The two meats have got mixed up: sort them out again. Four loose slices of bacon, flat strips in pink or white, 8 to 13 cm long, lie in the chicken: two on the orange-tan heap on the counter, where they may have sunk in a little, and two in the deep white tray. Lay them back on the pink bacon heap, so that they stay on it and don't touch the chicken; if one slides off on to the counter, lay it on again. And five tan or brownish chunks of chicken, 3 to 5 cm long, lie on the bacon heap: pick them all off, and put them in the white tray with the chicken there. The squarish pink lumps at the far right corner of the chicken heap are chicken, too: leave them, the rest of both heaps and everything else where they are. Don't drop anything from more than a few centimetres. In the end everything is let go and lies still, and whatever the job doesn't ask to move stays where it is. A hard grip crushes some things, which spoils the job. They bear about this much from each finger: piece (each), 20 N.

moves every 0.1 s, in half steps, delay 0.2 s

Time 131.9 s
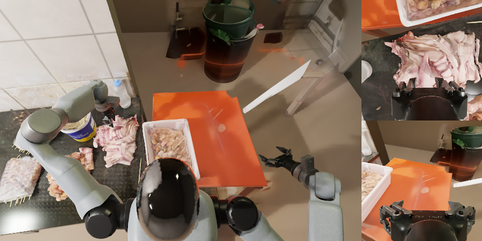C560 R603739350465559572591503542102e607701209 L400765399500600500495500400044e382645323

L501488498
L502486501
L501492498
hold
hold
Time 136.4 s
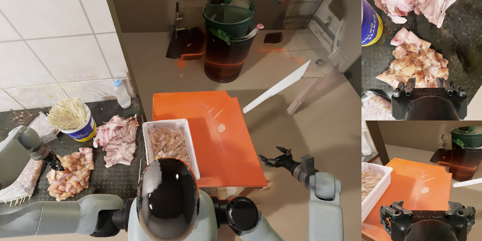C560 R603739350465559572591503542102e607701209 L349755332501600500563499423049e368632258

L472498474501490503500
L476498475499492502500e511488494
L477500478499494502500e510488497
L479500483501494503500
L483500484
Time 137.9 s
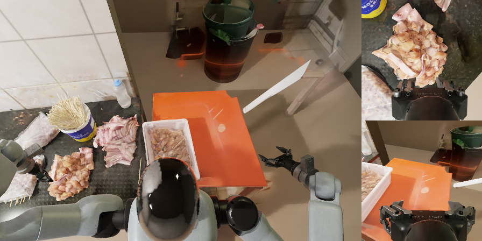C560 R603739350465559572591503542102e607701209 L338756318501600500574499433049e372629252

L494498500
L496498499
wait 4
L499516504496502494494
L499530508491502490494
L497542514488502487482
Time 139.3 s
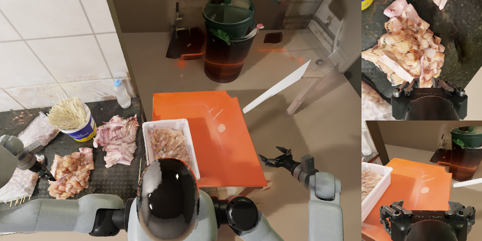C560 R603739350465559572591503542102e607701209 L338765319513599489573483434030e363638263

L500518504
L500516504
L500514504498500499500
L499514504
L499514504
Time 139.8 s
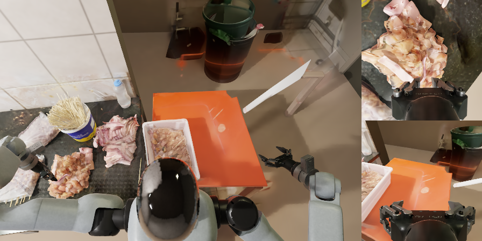C560 R603739350465559572591503542102e607701209 L337770320514598488573482434027e361642265

L499510502
L501504503
hold
hold
hold
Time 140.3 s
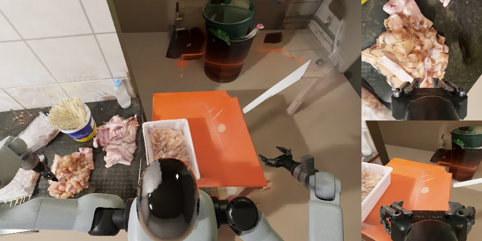C560 R603739350465559572591503542102e607701209 L337772320514598487573481434027e360644266

L501506503501502498495
L504512501499502497495
L504514500498500499494
L503508499
L503508499
L505512498
L506514496
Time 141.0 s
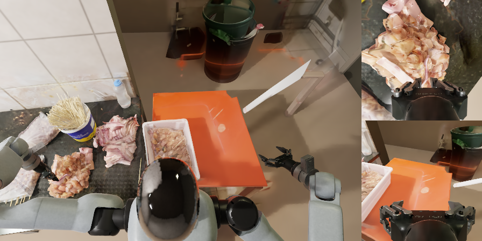C560 R603739350465559572591503542102e607701209 L337774320514598487573481434021e359645267

L504510495
L504512495
L504514495
L504516495
L502510494
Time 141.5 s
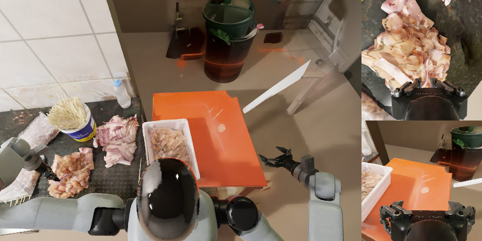C560 R603739350465559572591503542102e607701209 L338776321514598487573481434021e359646267

L501506496
hold
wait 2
L501502498500502500495
L501502498500502500495
L503500499501500498494
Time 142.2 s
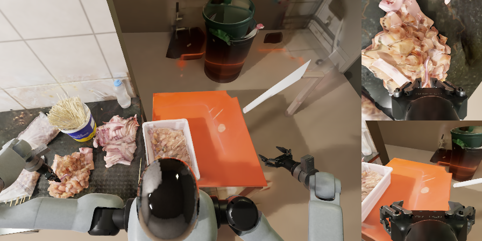C560 R603739350465559572591503542102e607701209 L338778320514598487572481434020e358647267

L500500500501500498494
L500500500500500500495
hold
hold
hold
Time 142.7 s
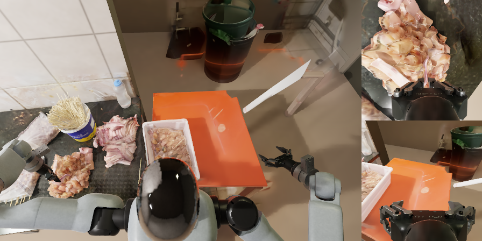C560 R603739350465559572591503542102e607701209 L338778320515598487572480434011e358647267

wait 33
L500500500500500500506
L500500500500500500506
L500502500500500500495
L500502500500500500492
L502502501500500500495
hold
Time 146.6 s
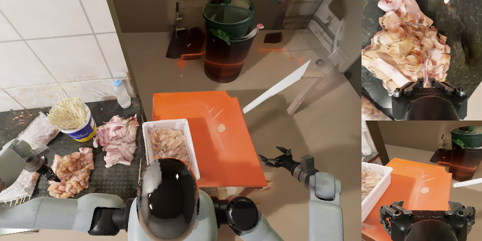C560 R603739350465559572591503542102e607701209 L338778320514598487572480434010e358647267

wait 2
L500502500500500500508
hold
L500498500
L500494500
L497484501
L497474503
L495448507
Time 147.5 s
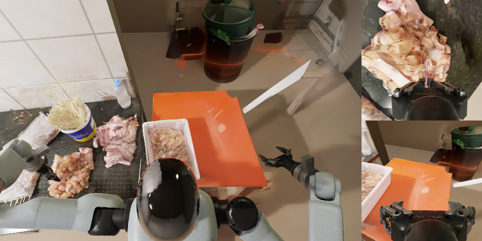C560 R603739350465559572591503542102e607701209 L338778320514598487572480434006e359647267

L496428505
L495450507
L499484504
hold
hold
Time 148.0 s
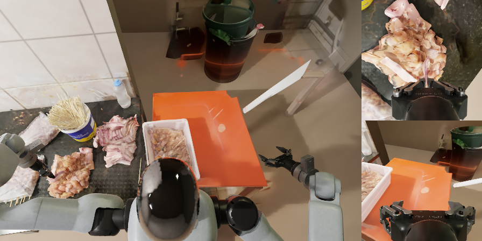C560 R603739350465559572591503542102e607701209 L337767321514598487572481433006e362641265

hold
L503476499
L501452498
L501446507
L512456513
L528470522498506499500e517474517
L537476530498514499500e516476530
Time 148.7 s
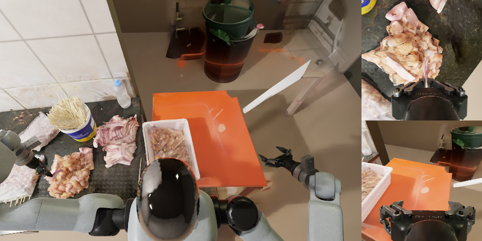C560 R603739350465559572591503542102e607701209 L338760321514598487572480434006e364638264

L548488537498520499500
L554496541496524499500
L550500537496522499500
L552502538498520499500e513488544
L555502539498520499500e518484552
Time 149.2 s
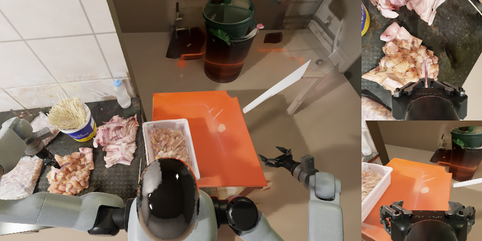C560 R603739350465559572591503542102e607701209 L349755330513598483561479424006e366634272

L554500541496522499500
L554500543496520499500
L553500545498520499500
L553498545497520501500
L554500543497522501500e533484563
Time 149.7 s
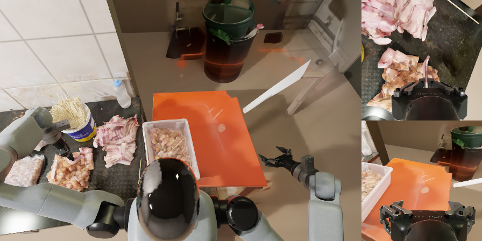C560 R603739350465559572591503542102e607701209 L362755340512597479548476416006e369633282

L554500543498522499500e538482565
L552502542498520499500
L551502544498520499500
L553500550498522499500
L552498547497520501500e544492561
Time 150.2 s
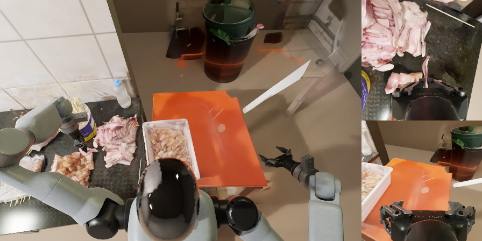C560 R603739350465559572591503542102e607701209 L377756352508597475529474408006e376630298

L552502547497522501500e550494563
L552504549498526499500
L543504539498520499500
L534510533500514500500
L533520531500512500500
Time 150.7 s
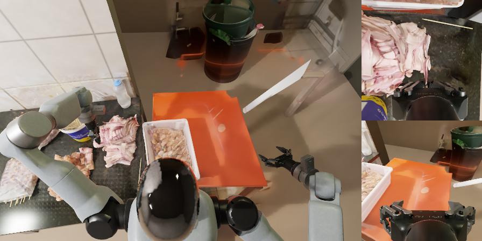C560 R603739350465559572591503542102e607701209 L391756364503596472510472405006e386630312

L526530526500506500500e535510542
L517536517e530510538
L501552509
L497568501
L498560499
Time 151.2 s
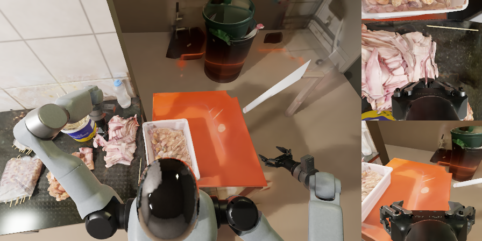C560 R603739350465559572591503542102e607701209 L398763370502596472504472404006e392633321

L499536502
L499518504
L499514504
L499514504
L499510504
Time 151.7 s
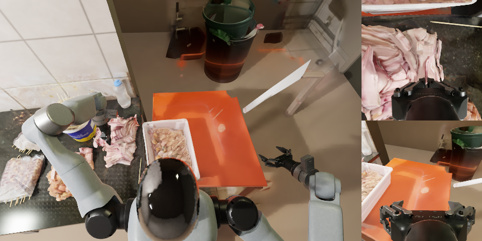C560 R603739350465559572591503542102e607701209 L398774369502596471504471404006e392638326

L499506504
L499504504500500500525
L499504504500500500525
L499502502500500500518
L499500502502500501505
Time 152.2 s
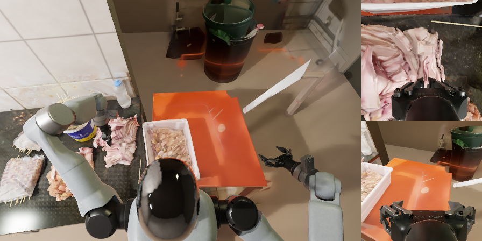C560 R603739350465559572591503542102e607701209 L398775370502596471504471404012e392640327

hold
hold
hold
hold
hold
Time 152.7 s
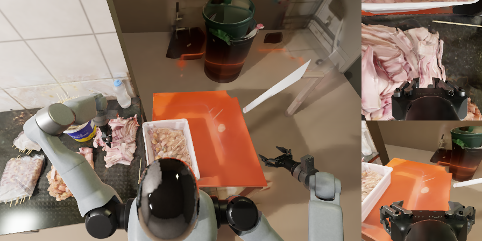C560 R603739350465559572591503542102e607701209 L398776370502596472504472404030e392639327

L498494499
L498488499
L500478500
L501470498
L500460500
L498454499
L500470500
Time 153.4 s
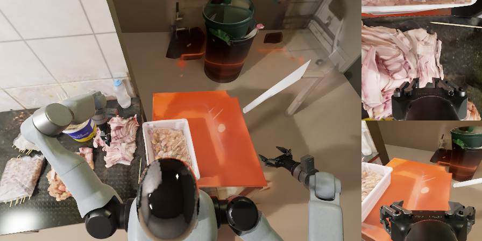C560 R603739350465559572591503542102e607701209 L398771370502596472504472404030e392637325

L503490499
L501500496
hold
hold
hold
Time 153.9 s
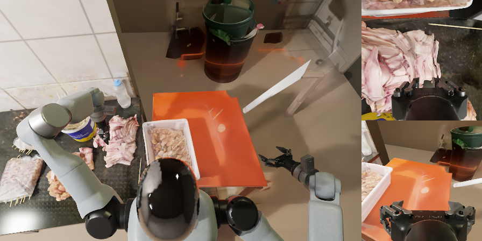C560 R603739350465559572591503542102e607701209 L397766370501596472504472404030e392634323

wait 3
L496490499
L491478494
L475480488500492500500
L459492479500484500500
L455500478501472503500
L463500481503464503500
L457502478503464503500
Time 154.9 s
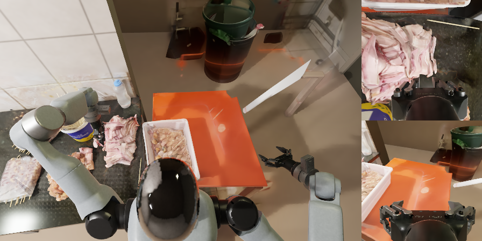C560 R603739350465559572591503542102e607701209 L392763367503596472512472405030e389633319

L447504472503464503500e474496468
L442504472504464501500
L440504472503464503500
L440504472503464503500
L442502472504464501500
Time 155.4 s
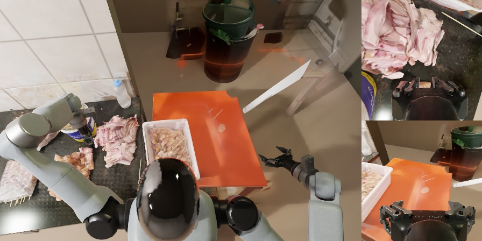C560 R603739350465559572591503542102e607701209 L379763361509597476543475413030e382632310

L440504472504462501505
L440504473503462503505
L439502475503464503500
L439502475503464503500e490498477
L437504475503464503500e494496483
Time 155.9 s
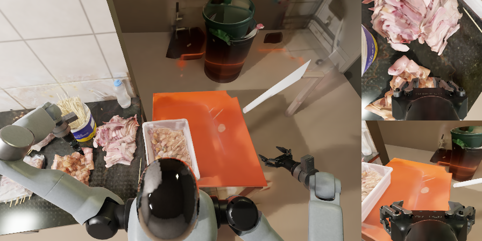C560 R603739350465559572591503542102e607701209 L364764353514597482570477432035e375633300

L433502473502464505500
L435502474503464503500
L436504472503464503500
L437504475502462505500e505494498
L437502475503462503500e511490509
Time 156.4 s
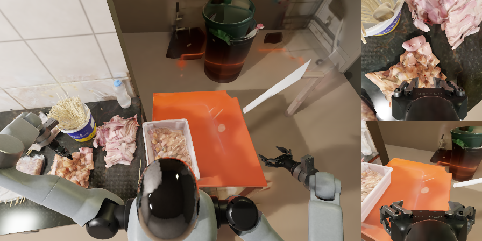C560 R603739350465559572591503542102e607701209 L349765346517598489589480458035e372633294

L437502470501466507505
L444504473502466505505
L471502486502480501500e509496516
L474502490501478503500e519492529
L470502488500468504500
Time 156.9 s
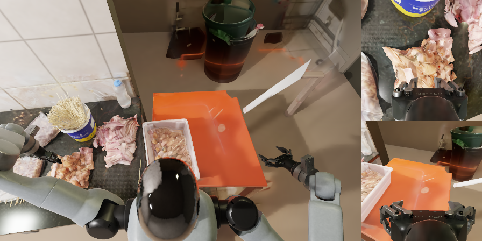C560 R603739350465559572591503542102e607701209 L337765340516599497598483486039e371633291

L476504486499478504500
L485508490e511502530
L485512494e516504541
L479512487
L484510491
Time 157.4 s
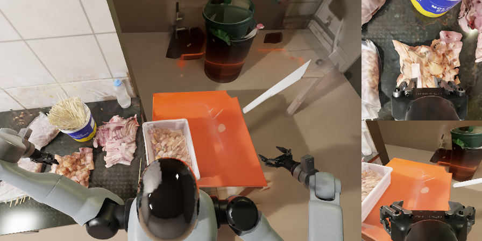C560 R603739350465559572591503542102e607701209 L332766338516599501599484502039e374632297

L487508495
L489510491e508508527
L488510493e511508532
L487508490
L491504496
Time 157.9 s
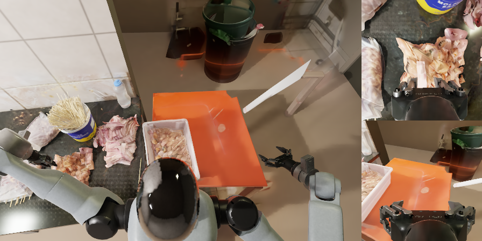C560 R603739350465559572591503542102e607701209 L329769336516599501599484502039e375634301

L496502499
L499504497
L499504497
L499504497
hold
hold
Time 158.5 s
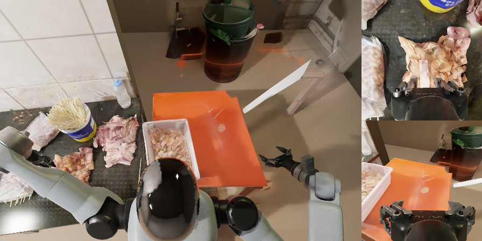C560 R603739350465559572591503542102e607701209 L328769336515599500599485502039e376634303

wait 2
L500504500500498494500
L497510501501496487500
L496512500502496486500
L494506504501498492500
L496504505500498494500e499518519
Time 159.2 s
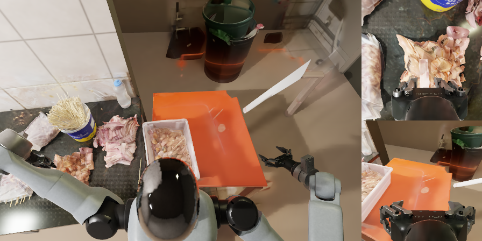C560 R603739350465559572591503542102e607701209 L328771335520598500598480504039e373637303

L502508505500498494500e500520522
L496512499500498494500
L499506502
L499506502
L504506506
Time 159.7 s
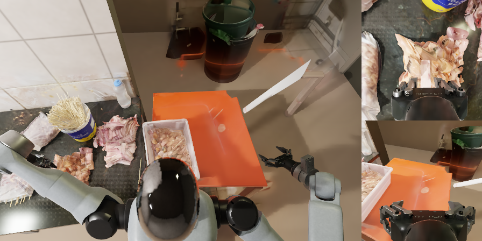C560 R603739350465559572591503542102e607701209 L327773335528596502596472506039e370644305

L506512502e507504516
L506508502e509504516
L503508497
L504508500
L506512502
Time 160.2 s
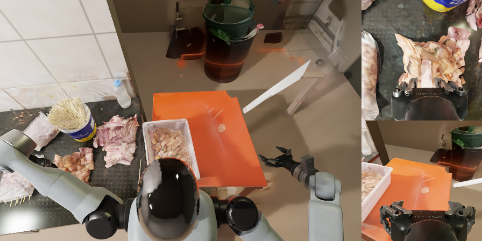C560 R603739350465559572591503542102e607701209 L328775336528596502596472506039e370645307

L507510503
L500500500
hold
hold
L503498499
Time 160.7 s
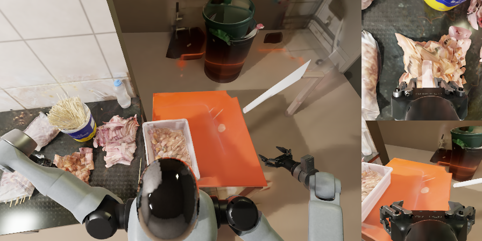C560 R603739350465559572591503542102e607701209 L327776336528596502596472506040e370646307

L503496499
hold
L502498501500500500495
L502498501500500500495
L502498501500500500494
L501498503499500502494
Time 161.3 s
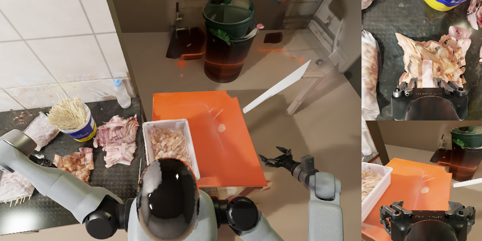C560 R603739350465559572591503542102e607701209 L327776335528596502596472506038e370645307

L499500502499500502494
hold
hold
hold
hold
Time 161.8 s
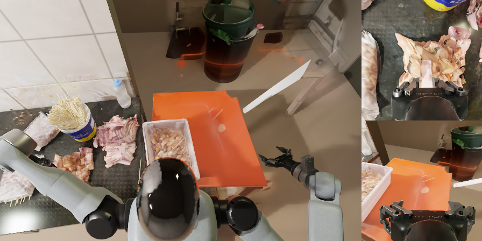C560 R603739350465559572591503542102e607701209 L328776336527596502596473506030e371645307

L503496499
L504500500
L504504500
L504506500
L504506500
L500500500
hold
L500498500
hold
L500498500500500500495
L500498500500500500495
L500498500500500500494
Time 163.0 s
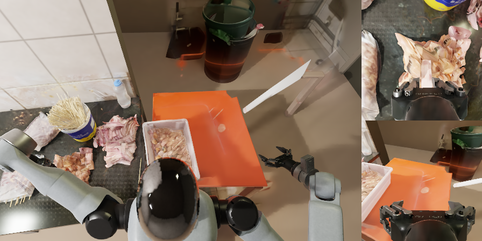C560 R603739350465559572591503542102e607701209 L328775335527596502596473506029e371645307

L498498499500500500494
L499500497500500500494
L499500497500500500495
L500498500500500500495
L502502501500500500507
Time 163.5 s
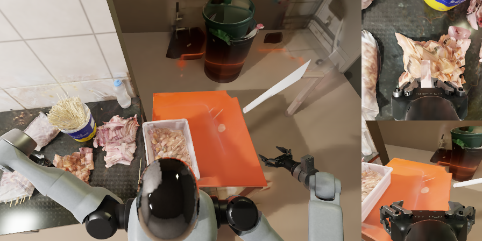C560 R603739350465559572591503542102e607701209 L328775335527596502596473506025e371645307

L500500500
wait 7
L500498500
L498494499
L496484500
L493476501
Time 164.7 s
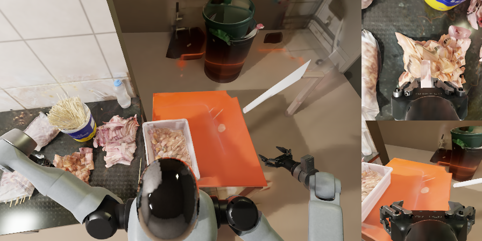C560 R603739350465559572591503542102e607701209 L328775335527596501596473506024e371645307

L490454503
L491438501
L493458501
L497488501
hold
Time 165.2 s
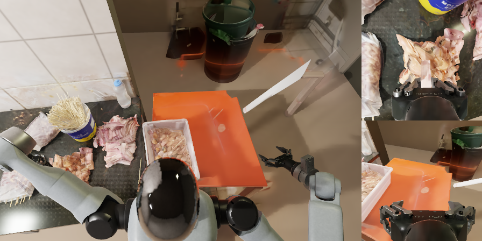C560 R603739350465559572591503542102e607701209 L326766335527596502596473506024e373640307

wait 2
L501480498
L501458498
L509454510
L519462516
L532474522502512501500
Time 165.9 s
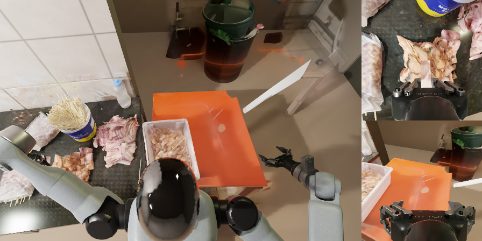C560 R603739350465559572591503542102e607701209 L327760335527596502596473506024e375637306

L537482526503522503500
L547490532505530504500
L552492536505536504500
L560494539505534504500
L562492544505532504500
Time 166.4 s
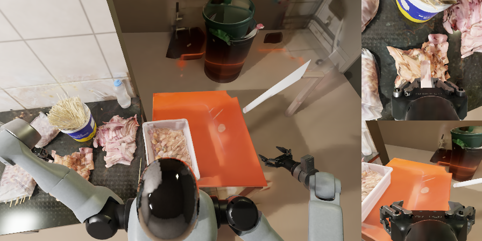C560 R603739350465559572591503542102e607701209 L334754341524597500597476492024e382631308

L544496529501522503500
L543496528503522503500e520484499
L551496534503530503500e524482499
L547494534504522501500
L543494532503522503500
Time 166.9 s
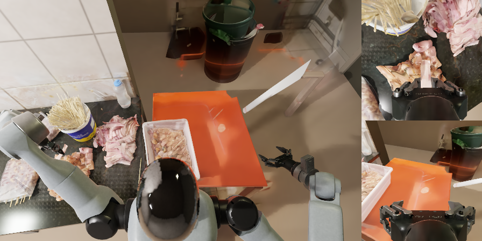C560 R603739350465559572591503542102e607701209 L347753350520598496591480464024e390625310

L552494536503530503500
L545494533504524501500
L543498528503522503500
L551498534502528505500
L547496532503522503500
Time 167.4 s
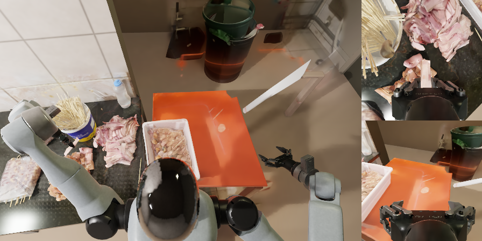C560 R603739350465559572591503542102e607701209 L358751358516599495582484445024e398621312

L543498528503522503500
L551496534503530503500
L545494533504524501500
L543498528503522503500
L549498533502528505500
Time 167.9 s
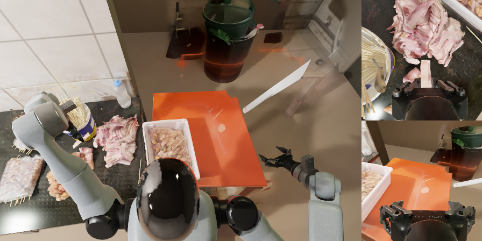C560 R603739350465559572591503542102e607701209 L369749367511599495568489427024e405618314

L546496531503524503500e513494501
L543498528503522503500e505496498
L554494537504528501500
L546494531504522501500
L541496532503522503500
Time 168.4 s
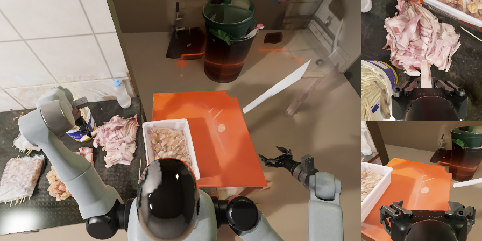C560 R603739350465559572591503542102e607701209 L380748374507600496551493414024e410617315

L550496535502530505500
L546496531503524503500e496500499
L536498528503524503500e483500493
L540498534506530502500
L548500537506530502500
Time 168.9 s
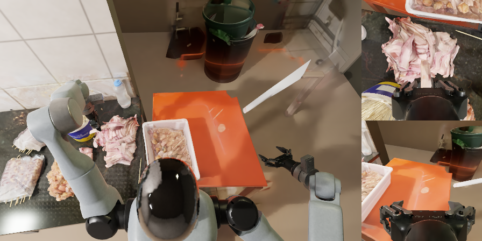C560 R603739350465559572591503542102e607701209 L390747381502600496531496405024e414616317

L538508528503524503500
L532522522502512501500e485514511
L529530520e473520513
L516520513
L508520507
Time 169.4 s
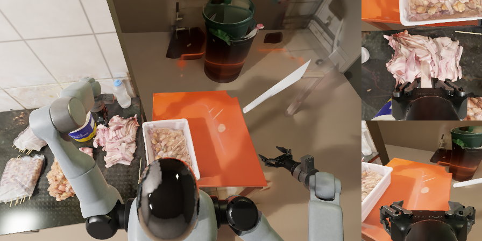C560 R603739350465559572591503542102e607701209 L399750388499600499513499401024e414618318

L500524504
L502528501e477516508
L503524499e474514505
L506520502
L504516500
